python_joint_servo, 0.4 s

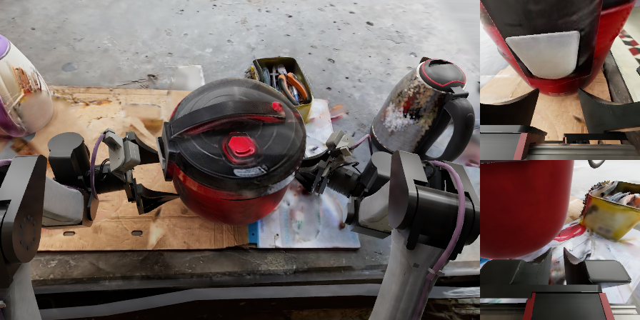R joints -16 133 53 72 -70 -6, 457 -197 33, 58 81 -5, 81 -58 -2, 24. L joints 3 121 50 57 80 20, 404 87 75, 23 -97 -5, -97 -22 -11, 87. Camera -3 2 710, 58 -9 -81, -5 -100 7
right.servo_j([-0.287, 2.315, 0.921, 1.251, -1.227, -0.113])
right.gripper.move(0.024)
left.servo_j([0.054, 2.113, 0.864, 1.001, 1.392, 0.349])
left.gripper.move(0.087)

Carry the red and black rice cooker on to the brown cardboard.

right.servo_j([-0.246, 2.326, 0.948, 1.261, -1.193, -0.090])
right.gripper.move(0.025)
left.servo_j([0.058, 2.279, 0.886, 1.207, 1.409, 0.138])
